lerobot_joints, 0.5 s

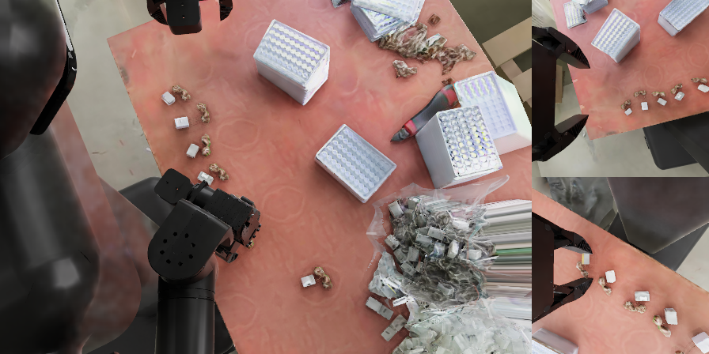R joints -1 -24 65 -106 85 33 84, 186 -60 15, 6 -7 -100, 84 54 1, 55. L joints 11 67 -21 -124 -36 20 -75, 278 325 133, 0 0 -100, -94 35 0, 94. Camera 167 -207 952, 12 24 -96, 90 -44 0
{"right_j1.pos": -0.6, "right_j2.pos": -24.0, "right_j3.pos": 64.7, "right_j4.pos": -105.5, "right_j5.pos": 85.0, "right_j6.pos": 33.2, "right_j7.pos": 84.1, "right_grip.pos": 58, "left_j1.pos": 10.8, "left_j2.pos": 66.7, "left_j3.pos": -21.0, "left_j4.pos": -124.5, "left_j5.pos": -36.4, "left_j6.pos": 20.2, "left_j7.pos": -74.5, "left_grip.pos": 100}

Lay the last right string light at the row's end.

{"right_j1.pos": -0.5, "right_j2.pos": -23.6, "right_j3.pos": 64.7, "right_j4.pos": -104.4, "right_j5.pos": 85.0, "right_j6.pos": 33.2, "right_j7.pos": 83.4, "right_grip.pos": 71, "left_j1.pos": 10.8, "left_j2.pos": 66.7, "left_j3.pos": -21.0, "left_j4.pos": -124.5, "left_j5.pos": -36.4, "left_j6.pos": 20.2, "left_j7.pos": -74.5, "left_grip.pos": 100}
